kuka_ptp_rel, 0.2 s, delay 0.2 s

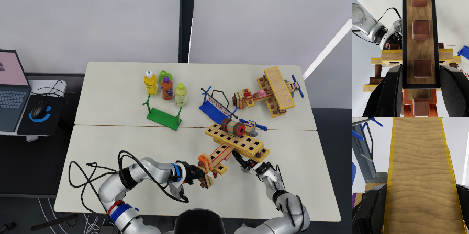R joints -58 -71 97 15 -69 50 -43, 348 -182 173, 73 68 5, -68 72 15, 63. L joints -81 61 -41 -20 20 -50 -49, 228 -19 247, 19 -75 -63, 60 60 -53, 31. Camera 41 49 1048, 44 2 -90, 2 -100 -2

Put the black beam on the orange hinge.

R: GRIP(48.2)
L: PTP_REL {A1 -0.02, A2 -0.02, A3 -0.02, A4 -0.06, A5 0.00, A6 0.14, A7 -0.08}
L: GRIP(20.0)
